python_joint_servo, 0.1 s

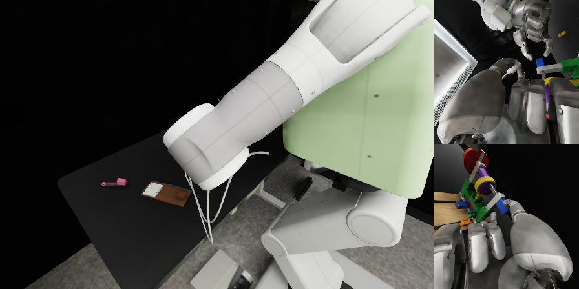R joints 60 -51 1 104 42 -36 13, 449 -80 154, 68 73 -3, 2 2 100, 32, tips -47 -75 198, -44 -116 198, -24 -79 96, -4 -83 91, 16 -88 80. L joints 50 -47 9 92 -43 -12 24, 396 14 209, -6 -100 -2, 94 -5 -35, 15, tips -41 83 194, -42 106 194, -25 76 99, -5 79 94, 14 82 85. Camera -67 610 564, 53 -62 -57, -76 -65 0
right.servo_j([1.053, -0.890, 0.016, 1.813, 0.725, -0.629, 0.232])
right.gripper.move(0.032)
right.move_thumb(-0.047, -0.075, 0.198)
right.move_index(-0.044, -0.116, 0.198)
right.move_middle(-0.024, -0.079, 0.096)
right.move_ring(-0.004, -0.083, 0.091)
right.move_little(0.016, -0.088, 0.080)
left.servo_j([0.872, -0.828, 0.162, 1.603, -0.743, -0.203, 0.416])
left.gripper.move(0.015)
left.move_thumb(-0.041, 0.083, 0.194)
left.move_index(-0.042, 0.106, 0.194)
left.move_middle(-0.025, 0.076, 0.099)
left.move_ring(-0.005, 0.079, 0.094)
left.move_little(0.014, 0.082, 0.085)

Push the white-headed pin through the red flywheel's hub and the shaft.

right.servo_j([1.031, -0.884, 0.023, 1.812, 0.741, -0.595, 0.232])
right.gripper.move(0.035)
right.move_thumb(-0.047, -0.076, 0.198)
right.move_index(-0.044, -0.115, 0.198)
left.gripper.move(0.000)
left.move_thumb(-0.041, 0.082, 0.194)
